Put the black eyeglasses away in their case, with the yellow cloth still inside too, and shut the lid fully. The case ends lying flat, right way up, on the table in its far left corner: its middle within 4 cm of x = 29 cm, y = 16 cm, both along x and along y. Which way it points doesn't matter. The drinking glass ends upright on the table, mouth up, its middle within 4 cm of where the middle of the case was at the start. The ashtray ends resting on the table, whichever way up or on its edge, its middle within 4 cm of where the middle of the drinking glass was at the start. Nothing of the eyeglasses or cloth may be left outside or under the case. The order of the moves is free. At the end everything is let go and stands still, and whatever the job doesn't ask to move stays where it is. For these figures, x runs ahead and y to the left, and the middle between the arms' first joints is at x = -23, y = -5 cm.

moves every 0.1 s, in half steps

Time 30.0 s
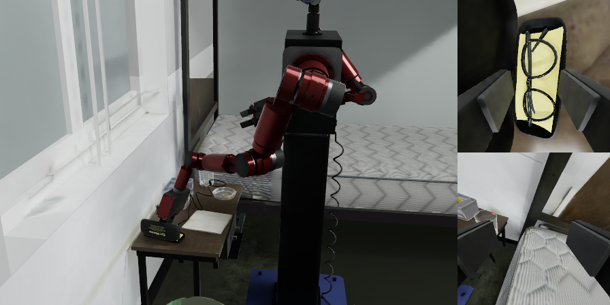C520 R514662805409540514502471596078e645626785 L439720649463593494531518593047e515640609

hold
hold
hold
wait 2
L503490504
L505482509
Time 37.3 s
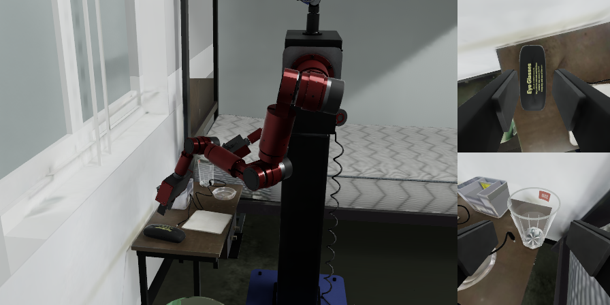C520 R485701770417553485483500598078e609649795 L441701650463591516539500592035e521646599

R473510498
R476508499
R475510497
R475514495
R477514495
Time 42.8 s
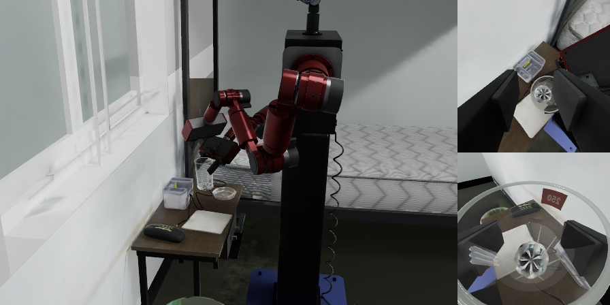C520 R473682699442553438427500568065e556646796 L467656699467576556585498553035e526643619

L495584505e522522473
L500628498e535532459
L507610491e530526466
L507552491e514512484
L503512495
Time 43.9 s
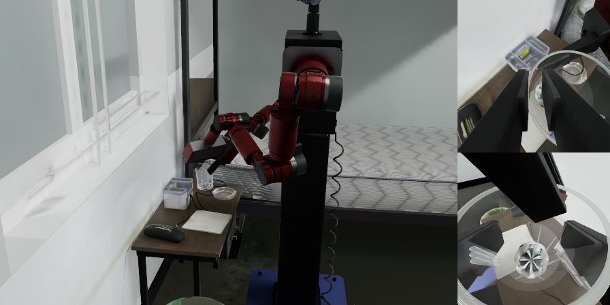C520 R473682699442553438427500568065e556646796 L467677699467576556585498553013e531648612

L500500500500500500489
L500500500500500500489
L500500500500500500489
hold
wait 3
R500500500500500500514
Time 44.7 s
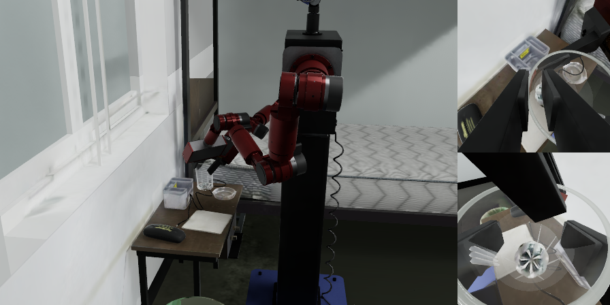C520 R473682699442553438427500568069e556646797 L467677699467576556585498553012e531648612

R500500500500500500514
hold
hold
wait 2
R526474527
R550448554
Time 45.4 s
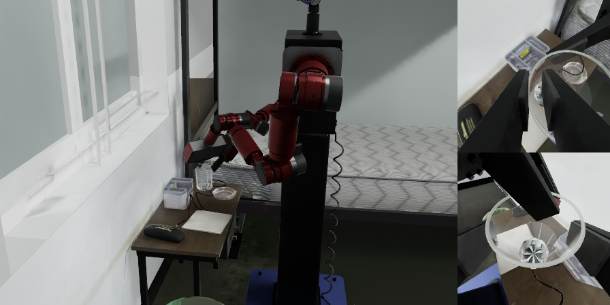C520 R477677703442553438427500568078e558646800 L467677699467576555585498553012e531648612

R553448561500500500465
R548448556500500500465e514482575
R526472531500500500482e499484549
R504496512
hold
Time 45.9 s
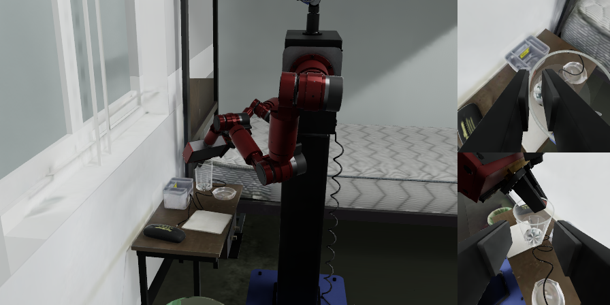C520 R485669712442553438427500568045e561644812 L467677699467576555585498553012e531648612

hold
hold
L482518486498498498490e493500491
L434556447497492496490e474500469
L380588396497484494490e458498443
L351590355499476496490e448492433
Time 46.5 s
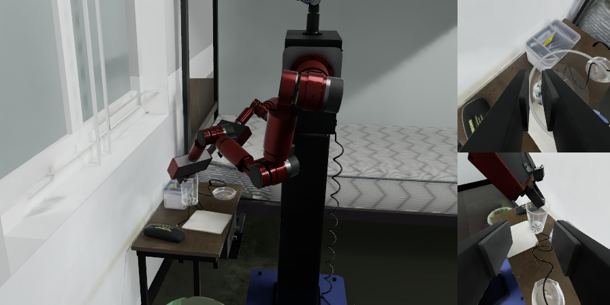C520 R485669712442553438427500568044e561644812 L453688688466578553582496558011e526647606

L356564350502472498490e453488436
L402534391502478500490e468488458
L459510455500492502490e488496484
L493502491
hold
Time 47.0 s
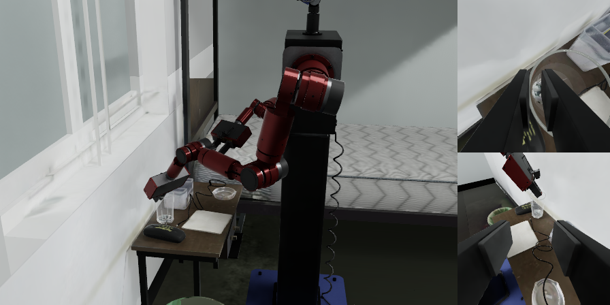C520 R485669712442553438427500568044e561644812 L432697666459577549573495568011e519645597

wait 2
L500510500499502496490e494496499
L502528500501504492490e484490500
L500526498501502492490e484490498
L500512498e492494499
hold
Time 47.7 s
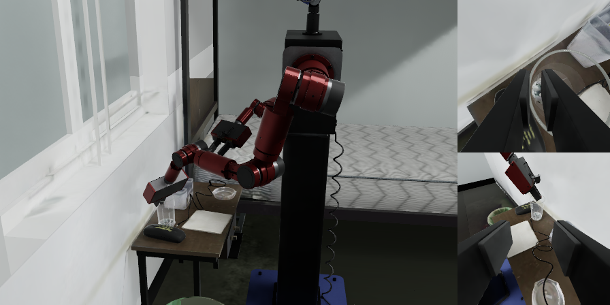C520 R485669712442553438427500568044e561644812 L433701666464579550574491567011e517644596

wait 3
L500502500
L500504500
L500504500
L500504500
L500506500
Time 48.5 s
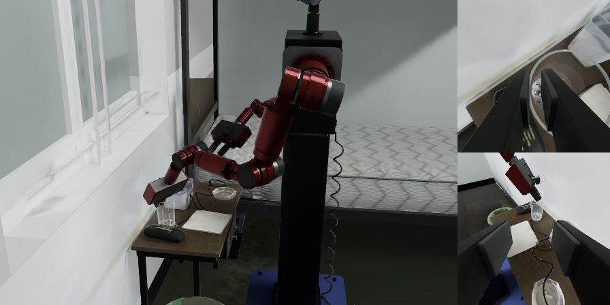C520 R485669712442553438427500568044e561644812 L433702666464579550573491567011e517644596

L500506500
L500504500
L500504500
L500506500498502500491
L500500500500500500491
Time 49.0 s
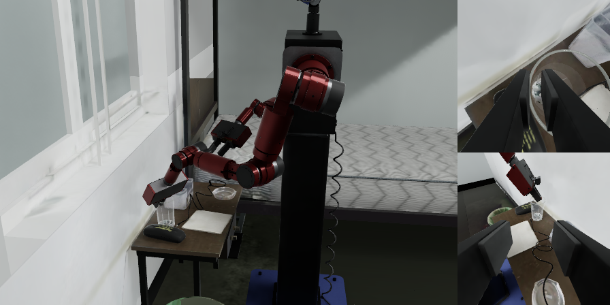C520 R485669712442553438427500568044e561644812 L432703666464579550573491567011e516644597

L500500500
hold
hold
L500502500498500500519
L500502500498500500519
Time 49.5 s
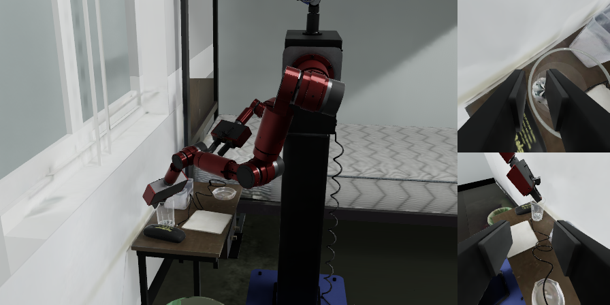C520 R485669712442553438427500568044e561644812 L432703666464579549573492568020e516644597

L502500500500500500508
hold
hold
hold
L500470500
L500440500
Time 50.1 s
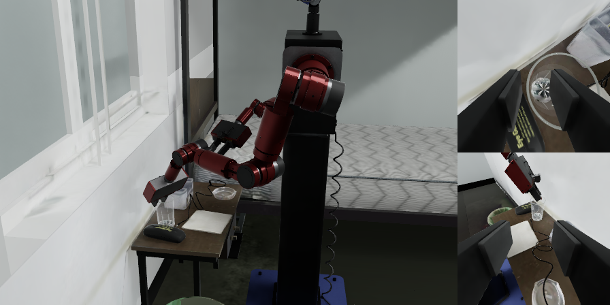C520 R485669712442553438427500568044e561644812 L433699666464579549573491568029e517644596

L518424481502500500526
L537414463502500500526
L525454474500500502510
L505492495
hold
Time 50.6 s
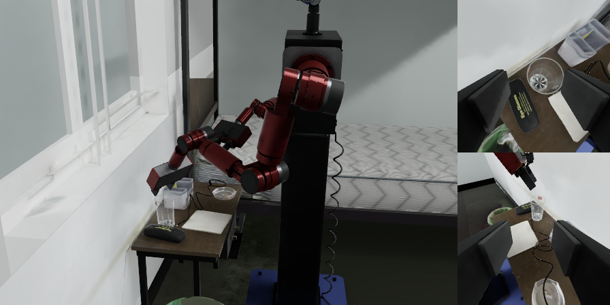C520 R485669712442553438427500568044e561644812 L437686662464579550573491567055e519646592

hold
hold
R493504507499506496500e501502496
R473516526496522486500e508508483
R456532549492540473500e514516468
R455552569488556459500e520522453
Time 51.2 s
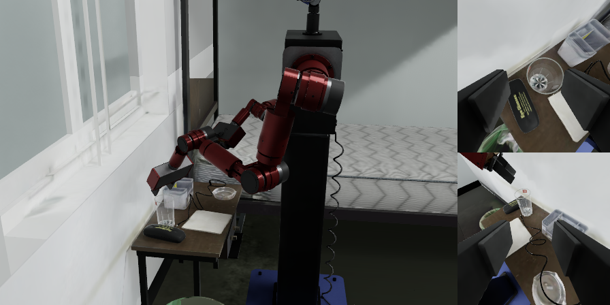C520 R477675721438561450446513583044e563647807 L438686662464579550573491567055e519646592

R469574585485570448500e526524440
R499596591483578438500e531524433
R534610586482580432500e534520429
R570614571482578430500e538516428
R599608547484570432500e539512434
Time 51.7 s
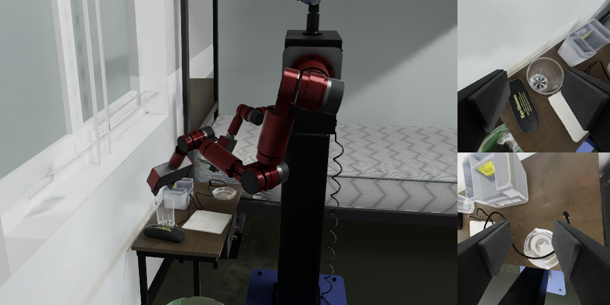C520 R486704745462590481533533588044e571652790 L438686662464579550573491567055e519646592

R611592525487558439500e534508443
R596566511491542453500e528504456
R561536502496524472500e516502473
R522512497499508490500e505500489
R504502497
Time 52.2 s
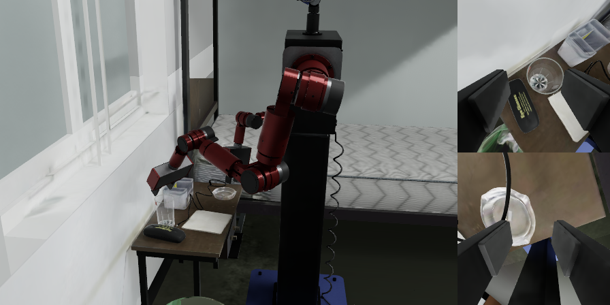C520 R503716748485597483564522574044e577653782 L438686662464579550573491567055e519646592

hold
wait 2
R499510494498504500493
R497522490498508500493
R497522492500508498500
R497522494500504498493
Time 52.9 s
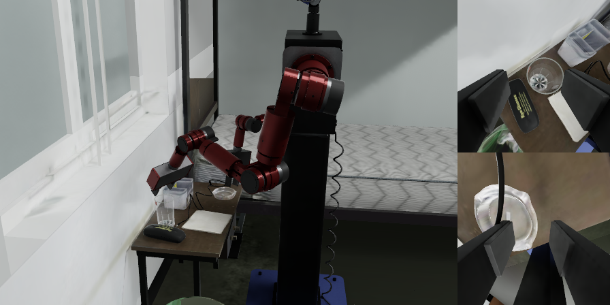C520 R502720746485597483567523570036e576653780 L438686662464579550573491567055e519646592

R495524495500500500493
R497526494
R497526494
R497522496
R498510498500500500493
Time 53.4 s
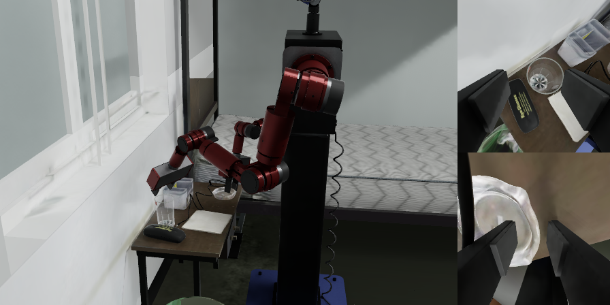C520 R501726745485597483567523571031e575652780 L438686662464579550573491567055e519646592

R500502500500500500493
R500500500500500500487
R500500500500500500487
R500500500500500500489
R500500500500500500491
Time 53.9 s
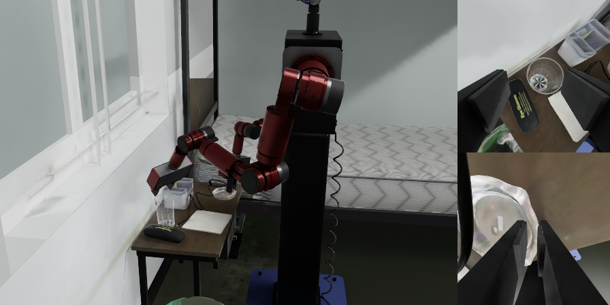C520 R501726745485597483567523571009e575652780 L438686662464579550573491567055e519646592

R500500500500500500494
R500500500500500500495
R500500500500500500495
R500500500500500500495
R500496500
R500492500
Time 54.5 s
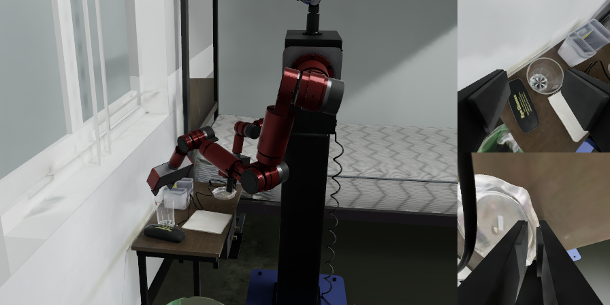C520 R501726745485597483567523571008e576652780 L438686662464579550573491567055e519646592

R523478505
R546466510
R540458509
R525450505
R501448508
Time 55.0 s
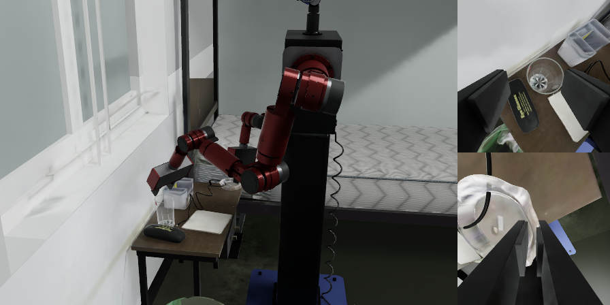C520 R509714747485597483567522571008e582653781 L438686662464579550573491567055e519646592

R484448512
R476446513
R476446513
R485470508
R494492501
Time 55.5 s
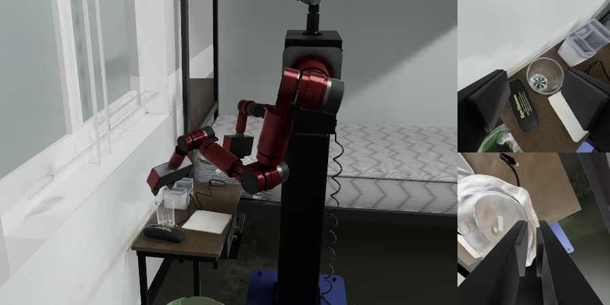C520 R505704750485597483567523571008e577653781 L438686662464579550573491567055e519646592

hold
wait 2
R491502507500502500493e498500498
R469508526502504502493e487498496
R445514552505508505493e475498493
R427522571507510505493e462496491
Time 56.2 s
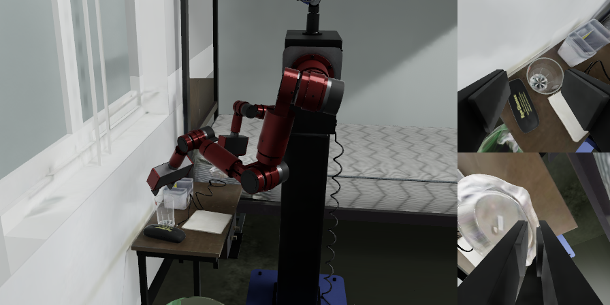C520 R498706756482597486569523569008e574653780 L438686662464579550573491567055e519646592

R424528579506508503493e452492489
R428532579504506501493e447490485
R437538567e445488483
R448540548e447484481
R461540526495498497493e449482481
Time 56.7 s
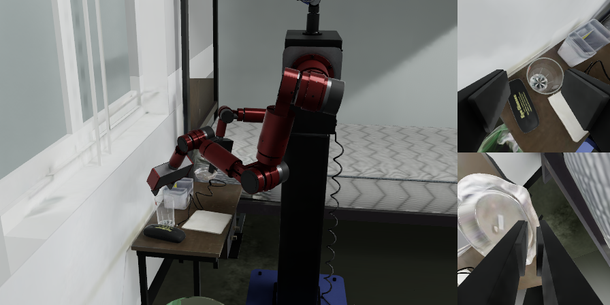C520 R480716776480598490571521567008e561650776 L438686662464579550573491567055e519646592

R472538504493494495493e451482481
R478532489494492497493e461484483
R485524482494492497493e470486488
R492512485496494499493e483492492
R495502493e494496497
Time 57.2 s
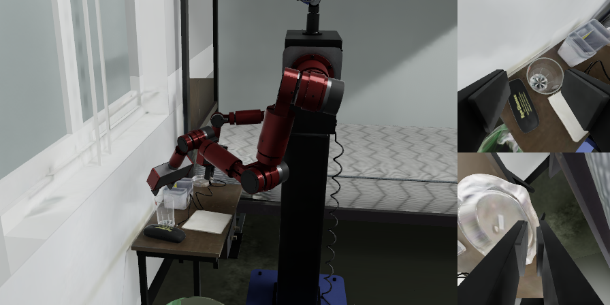C520 R475724774484597484567522570008e552646773 L438686662464579550573491567055e519646592

R500500498
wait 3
R500502500
R500504500
R500506502
R500506502
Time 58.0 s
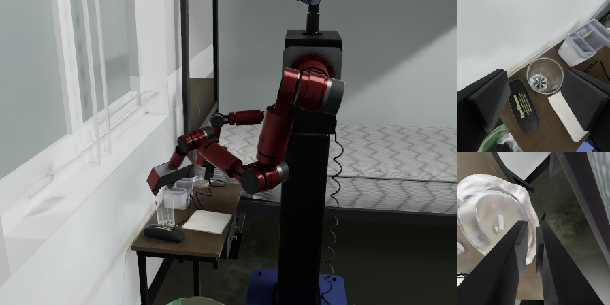C520 R475725774484597484567522571008e552646773 L438686662464579550573491567055e519646592

R500504500
R500504500
R500506502
R500506502
R498504500
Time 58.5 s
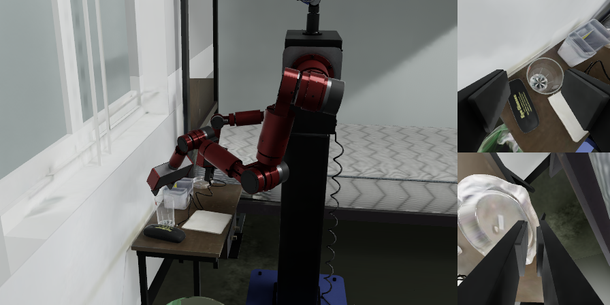C520 R475726774484597484567523571008e552646773 L438686662464579550573491567055e519646592

R500500500
R500500500
hold
hold
R500500500500500500521
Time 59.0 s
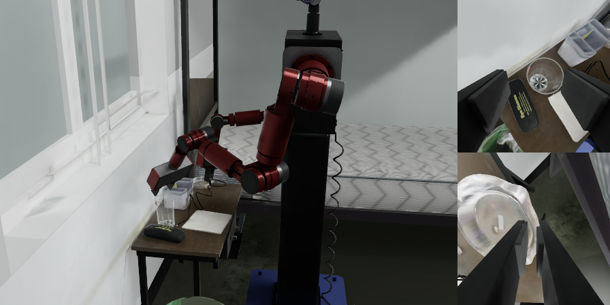C520 R475726774484597484567522571013e552646773 L438686662464579550573491567055e519646592

R500500500500500500521
R500500500500500500510
hold
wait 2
R505476503
R507452509
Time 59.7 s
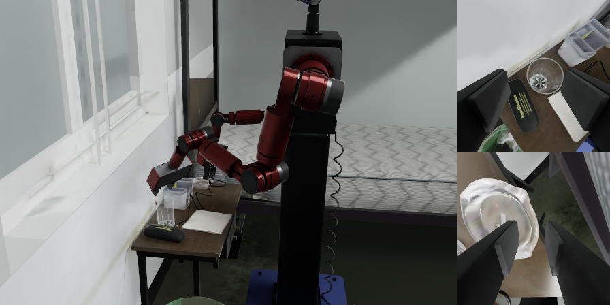C520 R476722775485598484567522571028e552646772 L438686662464579550573491567055e519646592

R510424513500500502519
R514402514500500502519
R505444507
R498488500
hold
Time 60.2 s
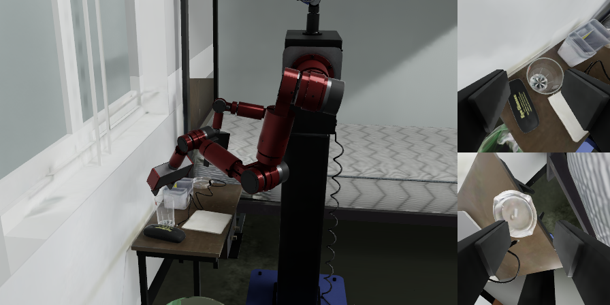C520 R478708777484597484567523570048e554646771 L438686662464579550573491567055e519646592

hold
hold
hold
hold
hold
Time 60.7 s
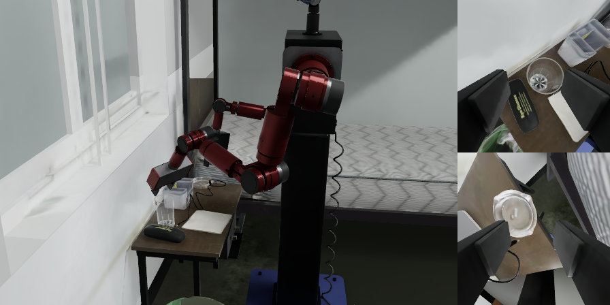C520 R478708777484597484567523571048e554646771 L438686662464579550573491567055e519646592

hold
hold
hold
hold
hold
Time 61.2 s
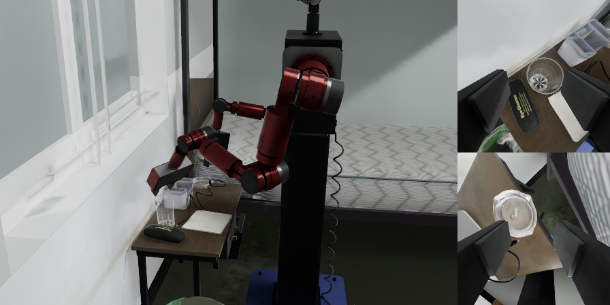C520 R478708777484597484567523571048e554646771 L438686662464579550573491567055e519646592

hold
hold
hold
hold
hold
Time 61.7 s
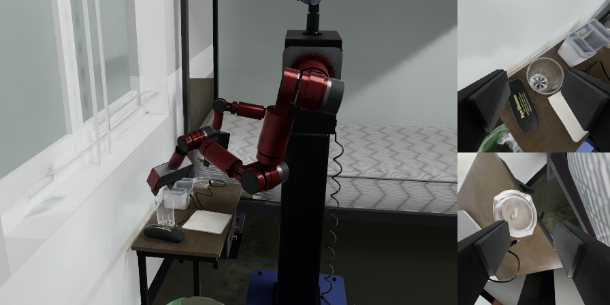C520 R478708777484597484567523571048e554646771 L438686662464579550573491567055e519646592

done
